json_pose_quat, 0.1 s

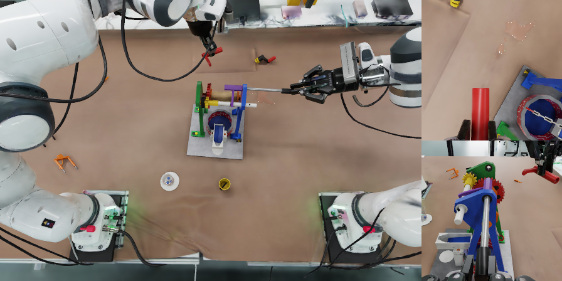R 379 -239 322, 9 87 -48, 100 -9 3, 16. L 551 44 313, 6 -21 -98, -91 -42 4, 18. Camera -10 28 930, 33 2 -94, 0 -100 -3
{"right": {"position": [0.379, -0.239, 0.322], "rotation": [0.335, -0.630, -0.586, -0.383], "gripper": 0.016}, "left": {"position": [0.551, 0.044, 0.313], "rotation": [0.074, 0.840, -0.532, 0.080], "gripper": 0.018}}

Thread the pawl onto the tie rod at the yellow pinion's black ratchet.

{"right": {"rotation": [0.335, -0.631, -0.586, -0.382], "gripper": 0.000}, "left": {"position": [0.479, 0.048, 0.365], "rotation": [0.110, 0.780, -0.613, 0.060], "gripper": 0.000}}
